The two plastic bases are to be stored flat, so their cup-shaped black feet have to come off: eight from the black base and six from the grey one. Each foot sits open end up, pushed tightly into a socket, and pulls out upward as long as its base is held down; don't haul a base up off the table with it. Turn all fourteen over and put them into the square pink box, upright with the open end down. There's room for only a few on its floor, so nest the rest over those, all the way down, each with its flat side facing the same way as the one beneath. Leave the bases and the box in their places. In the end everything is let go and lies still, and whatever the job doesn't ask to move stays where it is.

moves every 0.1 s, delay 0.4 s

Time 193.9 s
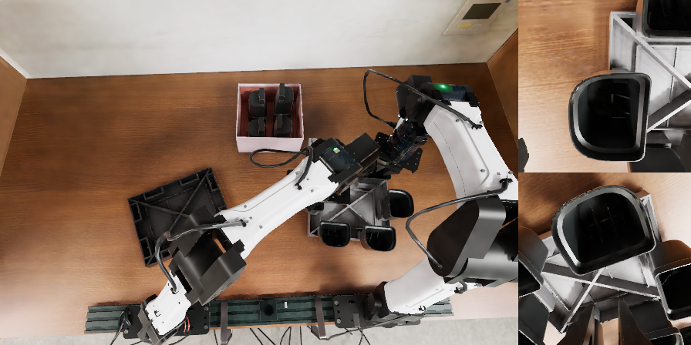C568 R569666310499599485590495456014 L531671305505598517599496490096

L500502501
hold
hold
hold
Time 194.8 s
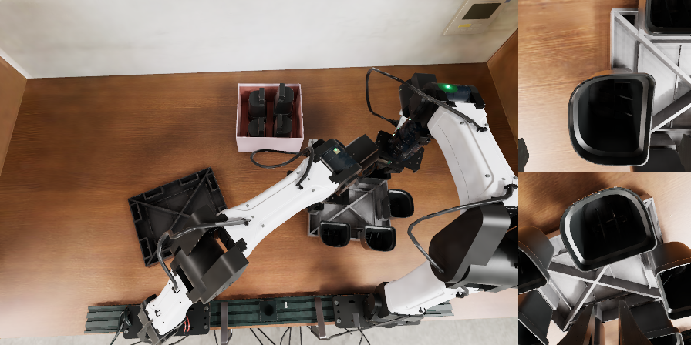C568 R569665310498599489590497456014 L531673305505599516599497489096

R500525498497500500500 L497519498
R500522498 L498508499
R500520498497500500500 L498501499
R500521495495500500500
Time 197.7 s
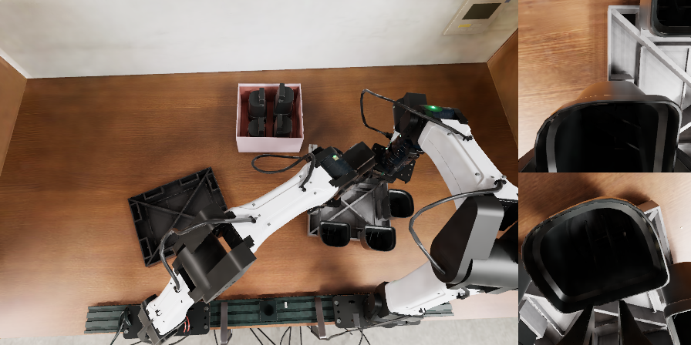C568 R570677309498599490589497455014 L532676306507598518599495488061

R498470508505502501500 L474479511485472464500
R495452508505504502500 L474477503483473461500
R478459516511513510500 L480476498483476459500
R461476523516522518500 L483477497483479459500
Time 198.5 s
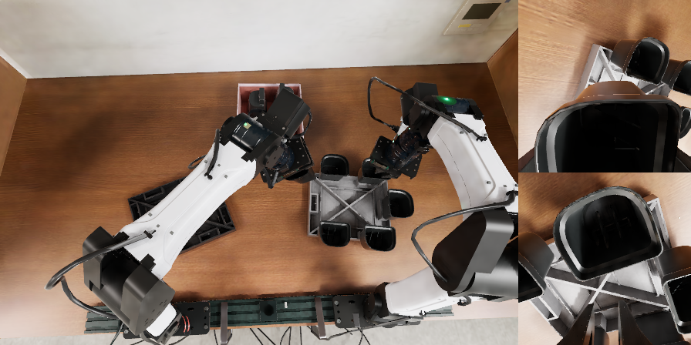C568 R568668312493600497587505451014 L519652315548586519581449528061

R441472506500522542510 L486476517485495459500
R442469503498518543507 L483482521483498460500
R445464502497512543510 L480483517484503463500
R448460501496508543507 L479488510483507467500
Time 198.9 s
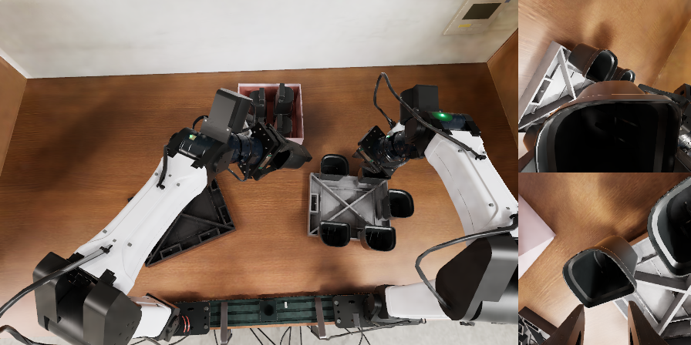C568 R552664320467592520565538434027 L513646321574562525547425546061

R452459506497501542510 L492495500484509476500
R456461510497496540508 L504498493486510483500
R462461509500490535505 L508503491488509490500
R466464508500486530500 L505507493490506494500
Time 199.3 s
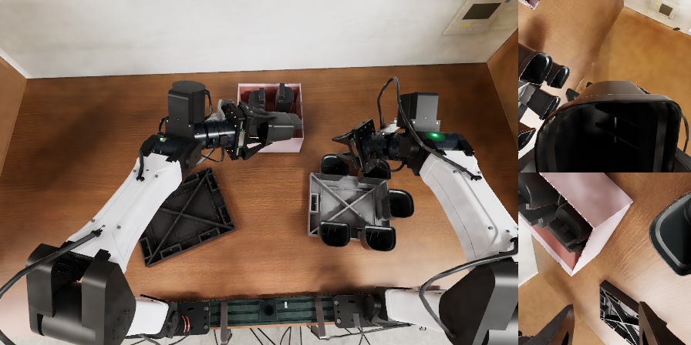C568 R537652326439570536533564431040 L506636332591529530511414549061

R466482500495489520500 L503508495492505496500
R464497494490492512500 L502508497494504497500
R473505493489496506500 L502508497495504498500
R485509497490498503500 L501508498496503498500
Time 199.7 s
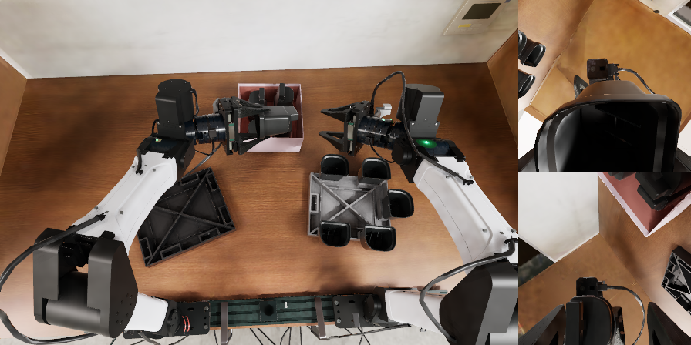C568 R527634333418538543508582444050 L505633333596516524500417555061

R494509500493500502500 L501506499497503499500
R495508501495500501500 L501503499
R495508501495499501500
R495507501496499501500
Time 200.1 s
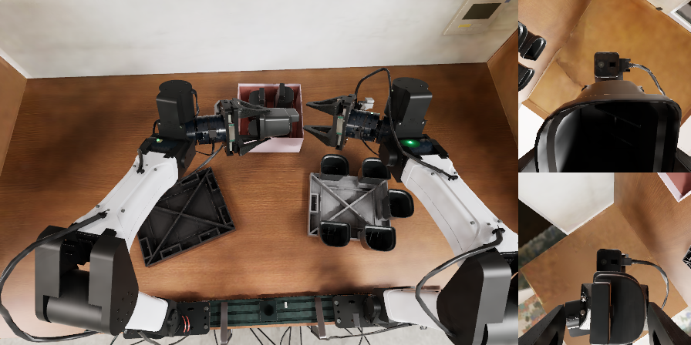C568 R519629332411527536503583444050 L506634332596515522500419558061

R496507502496499500500
R497505502
R498501501 L500498501
R499498501 L500497501
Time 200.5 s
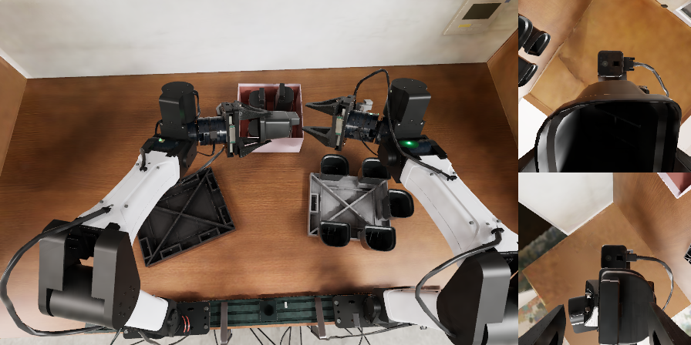C568 R518629332411527535502581442050 L506635332597515519500420560061

R500497501 L500497502
R500497501 L500497502
R500496502 L500497502
R500496502 L500498501
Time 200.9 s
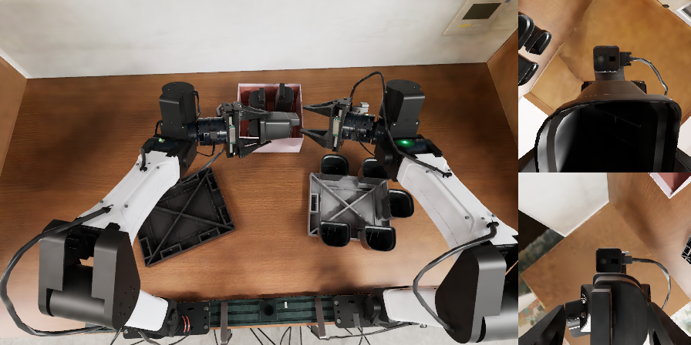C568 R517631332410528534502579439050 L506636331597515519501421561061

R500496502
R500496501
R500498501
hold
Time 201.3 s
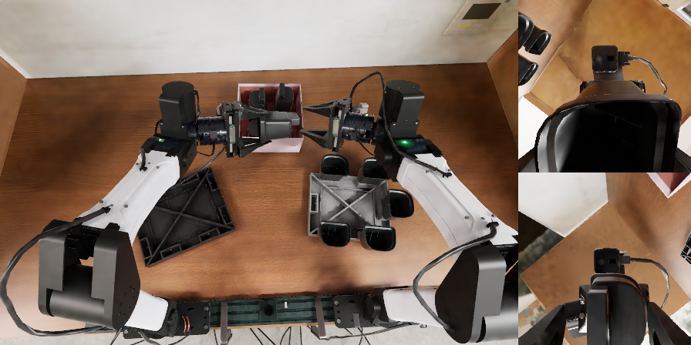C568 R517631332410529534502579438050 L506635332597515519501420560061

hold
hold
hold
R490497501502498500500
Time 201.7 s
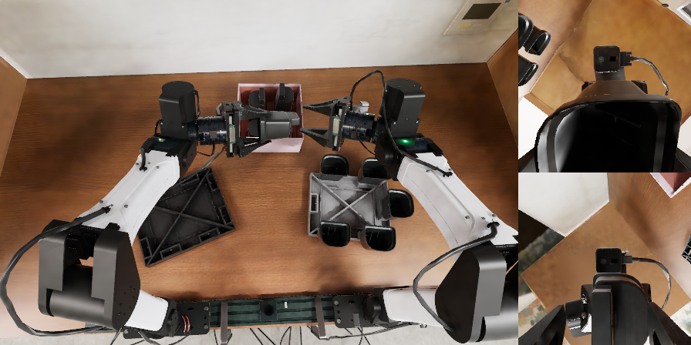C568 R517630333410528534502579439050 L506635332597515519501420560061

R481495503503495500500
R480497500502496500482
R486501498501498500482
R494502498500500500491
R499503500
R500504500
R500504500
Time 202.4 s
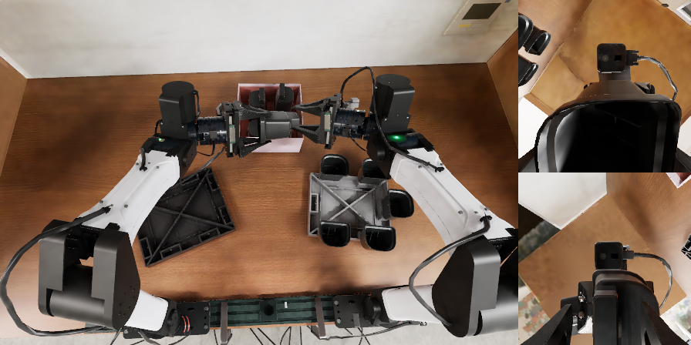C568 R512629332408527530505580441037 L506635332597515519501420560061

R500504500
R500504500
R500504500
R500504499
R501505498
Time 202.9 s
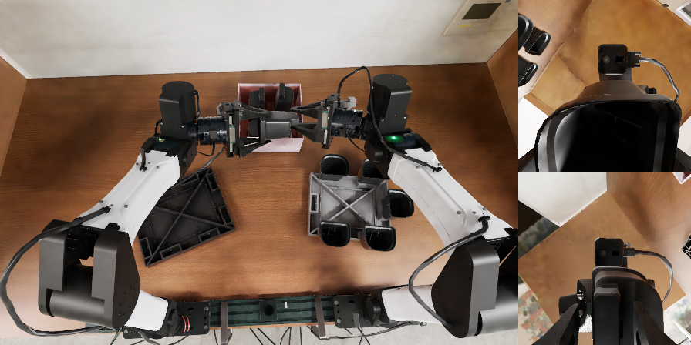C568 R511629332408527529505581442033 L506635332597515519501420560061

R501504498
R501504498
R500503499
R500502499
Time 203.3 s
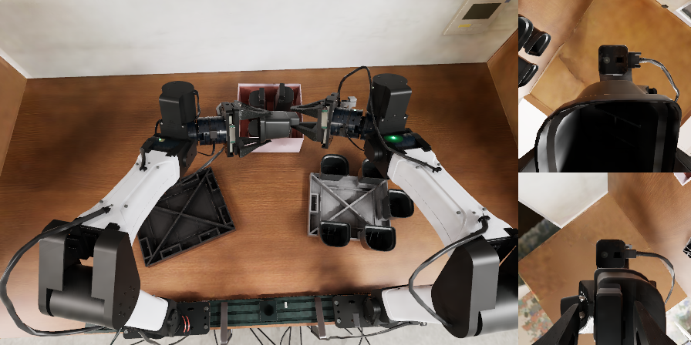C568 R511629333409527530505581441033 L506635332597515519501420560061

hold
hold
hold
hold
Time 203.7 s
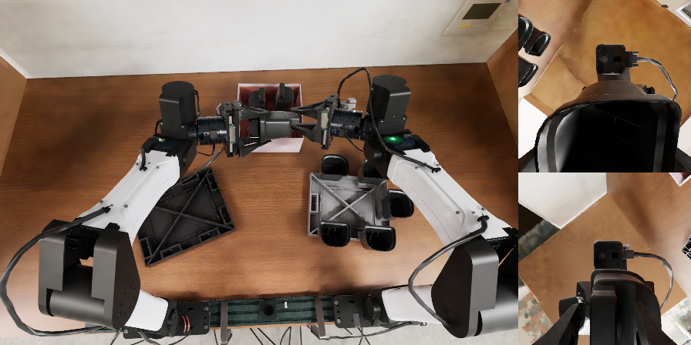C568 R511630332409528530505580441033 L506635332597515519501420560061

R500499500500500500468
R500499500500500500468
R500500499500500500489
R500500499500500500489
R500500499500500500489
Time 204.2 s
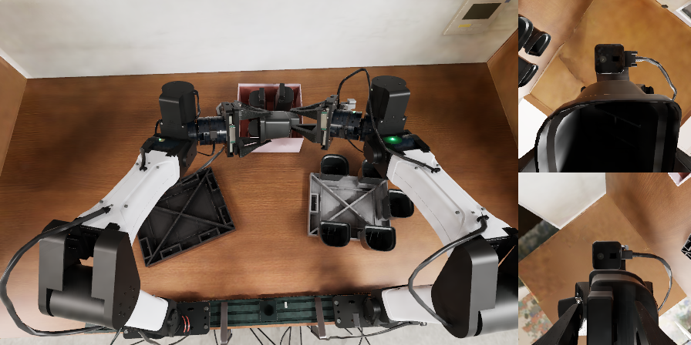C568 R511630332409528530505580441022 L506635332597516519501420560061

L500499500500500500514
L500499500500500500514
L500499500500500500509
R500498500
R500497500
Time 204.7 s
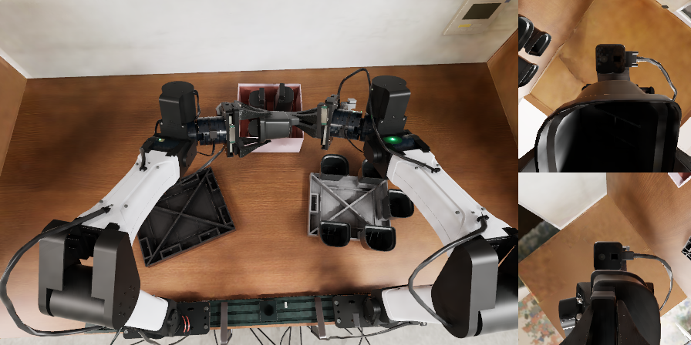C568 R511630333409528530505580441012 L506635332597516520501420560063

R500498500
R516498508502501498490 L490494495505499501522
R532499515503502496490 L480488490510498503522
R521496533512503483490 L497497483525499511500
R504491550522502471490 L516510478539500518491
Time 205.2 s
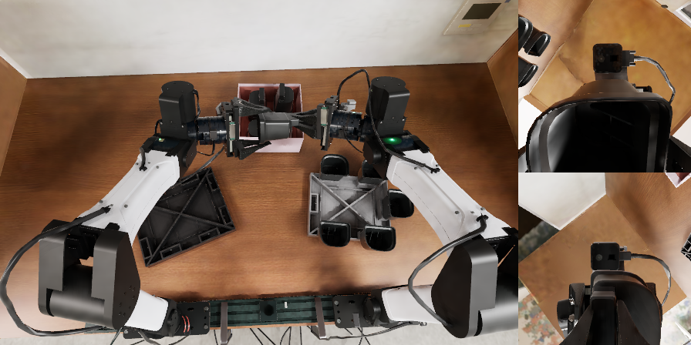C568 R511631332409528530505580440012 L506635332597515520501420560074

R488493553529498460490 L528528477546500524494
R485498550531497453490 L531538478549500528488
R490502545530494449490 L525541483551499530488
R495504543529492447490 L521541487553499531488
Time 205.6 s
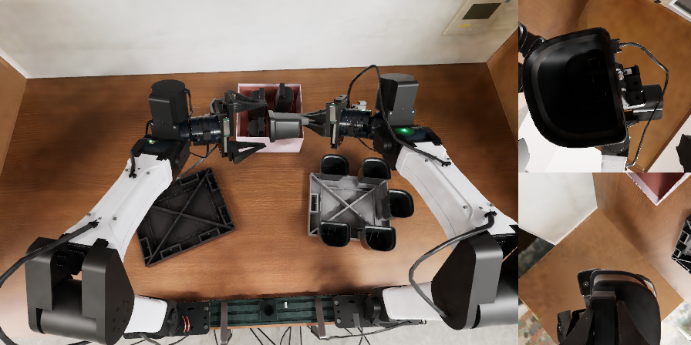C568 R516633336413538531510575435012 L504631329596516523504412546093

R501506539528488445490 L521554490551501533488
R504507536527486443490 L522568492548502536488
R507508530524482442490 L524577491547504536488
R509507527522480441490 L525585491547506537488
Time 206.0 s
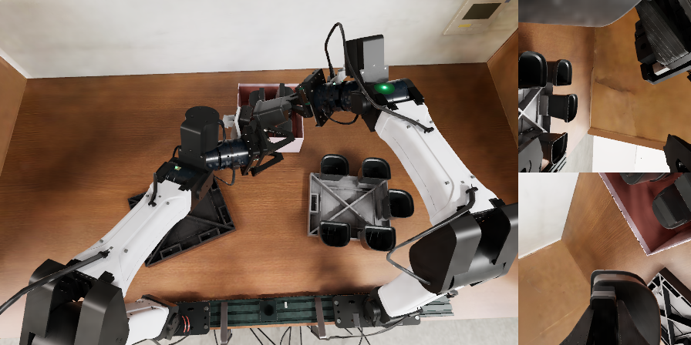C568 R508636345434566535548573452012 L516638320593524528526403498076

R510517526519480445490 L521586487543506536488
R510526525517481449490 L517581484541506535488
R512531519511488464490 L506570488529503527490
R513530515507494478490 L496562493518501521495
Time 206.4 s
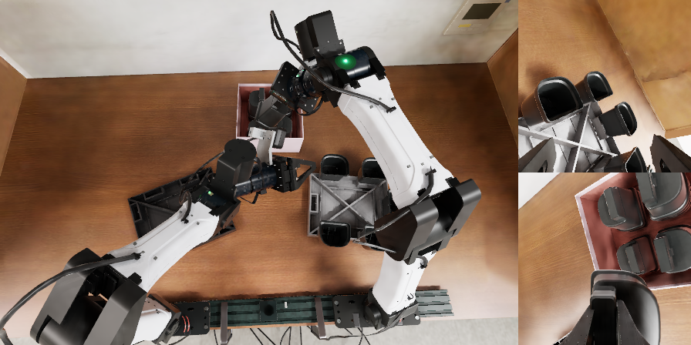C568 R506643350469586540588542476012 L528652315588530536546428447058

R513522510503498488490 L489546497508498514500
R512513505501500492490 L489532496503498510500
R508501506502500495490 L491522495500498507500
R507501506502500496490 L492520494499498506500
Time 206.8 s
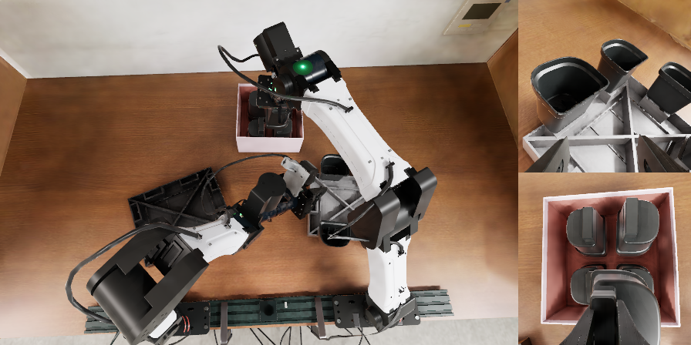C568 R508652354498587549600504498012 L538671311584534542552468421043

R506501505502500497490 L492520493498498506500
R506501505502500497490 L492520493498499506500
R505501503 L494517495498499504500
R504500503 L496511497498499503500
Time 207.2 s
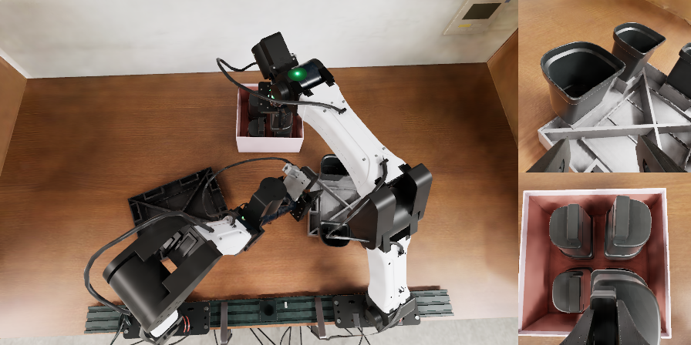C568 R510657355503587549600497499012 L537675312582536544554476419043

R502500502 L498506498
hold
hold
hold
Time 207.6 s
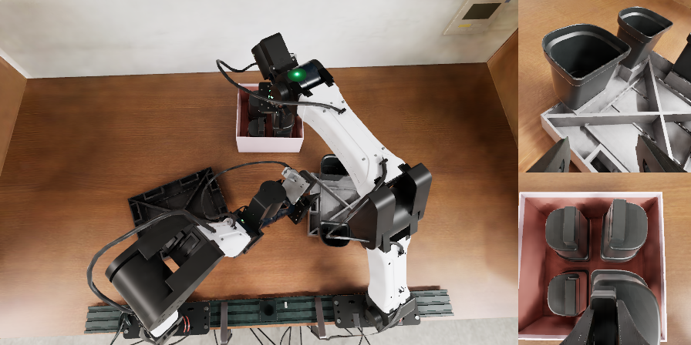C568 R511657356505586551600495500012 L535679311580540545556477420043

hold
R506503499499501501490
R511506499498501502490
R509507498498501502490
R503502497499500503490
R496499497501498504490
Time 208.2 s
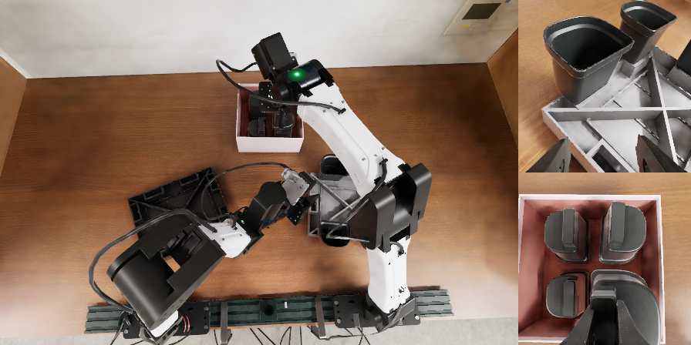C568 R511657356505586551600494500012 L535680310579541545557478421043

R495500496501498504490
R496495496501498503490
R496489496501498503490
R497485498502499503490
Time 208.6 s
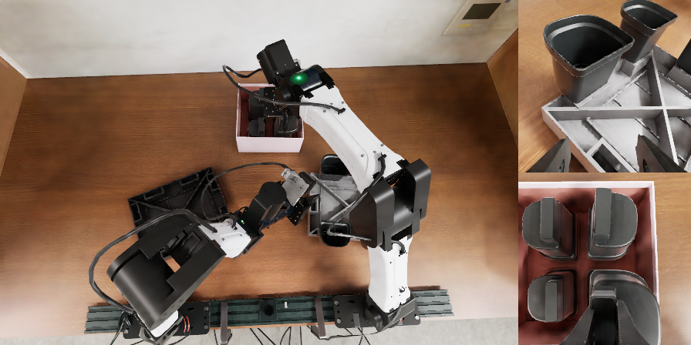C568 R514663356507587548600493498012 L535681310579541545557478421042

R497485498502499503490
R497485498502499503490
R497485498502499503490
R498486498502499503490
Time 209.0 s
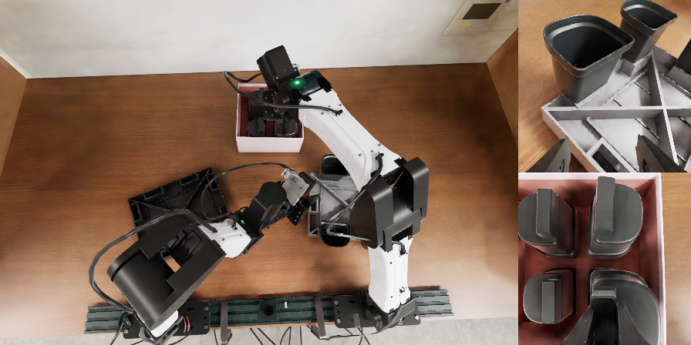C568 R514666356507588548600493499012 L535681310579541545557478421042

R498491498
R498497499
R499502499
R499504499
R500504500
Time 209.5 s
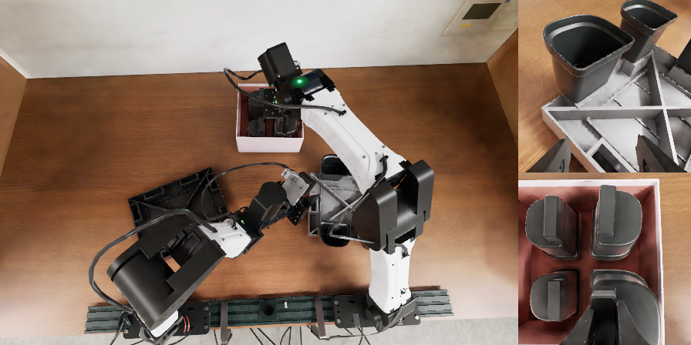C568 R514663356505587550600495499012 L535681310579541545557478421042

R500503500
R500503500
R500503500
R500503500
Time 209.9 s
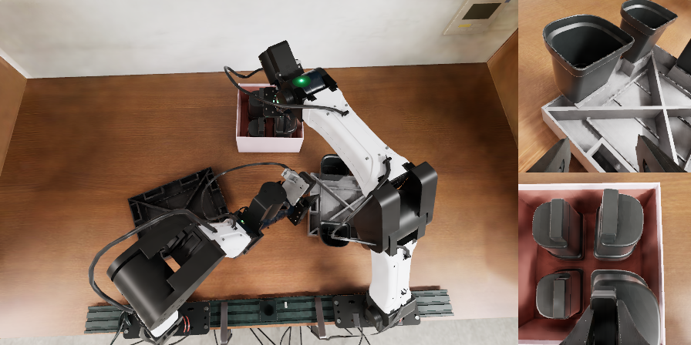C568 R514662355503587550600496499012 L535681310579541545557478421042

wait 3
R500504501
R501507501
R502510500
R502511500
R502509500
R502506500
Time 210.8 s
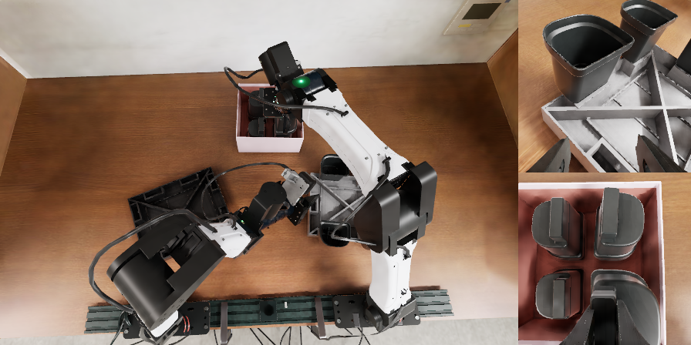C568 R513662356503587550600497499012 L535681310579541545557478421042

R501506500
R501506500
R500507500
R500508500
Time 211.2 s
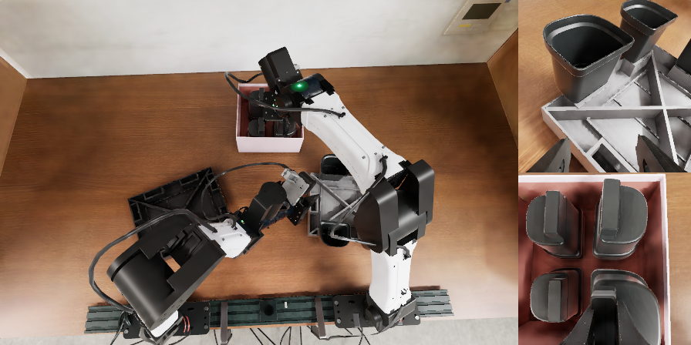C568 R513666355504587550600496500012 L535681310579541545557478421042

R500508500
R500508500499501500490
R501509500
R500510501
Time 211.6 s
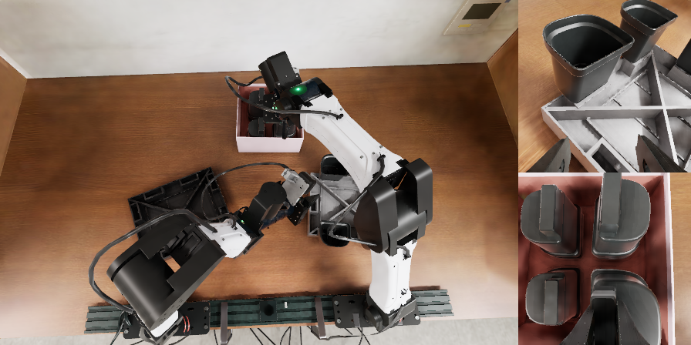C568 R513669355504587550600496500012 L535681310579541545557478421042

R500512501
R499514501
R499517500
R499518501498501499490
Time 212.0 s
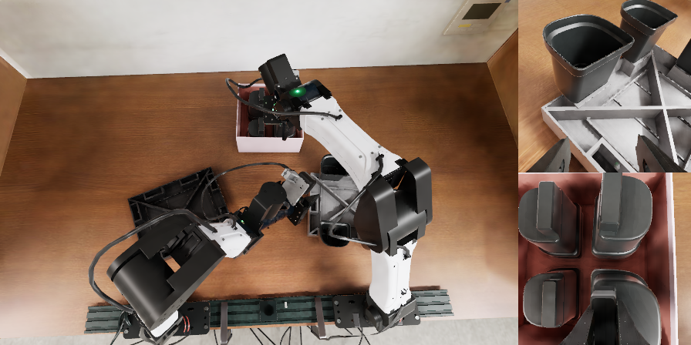C568 R513670356503587550600496500012 L535681310579541545557478421042

R499521500497501498490
R499520500497501498490
R499520500497501499490
R499518499498501499490
